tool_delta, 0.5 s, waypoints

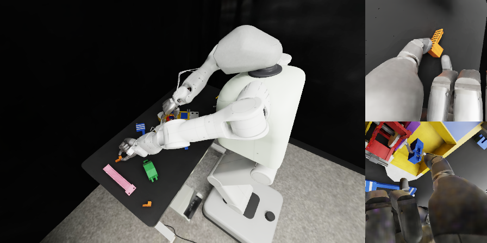R -88 828 767, -2 100 -1, 100 2 -3, 47, tips -51 -68 199, -49 -126 200, -24 -79 96, -4 -83 91, 16 -88 80. L -388 915 533, -74 49 -46, -54 -3 84, 29, tips -44 76 197, -44 113 197, -25 76 100, -5 79 94, 14 83 85. Camera 935, 0 74 67, 100 0 0

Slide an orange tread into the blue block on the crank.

R500500500500500500503t500500500i500501500r500500500l500500500 L500500507500500500499r500500500
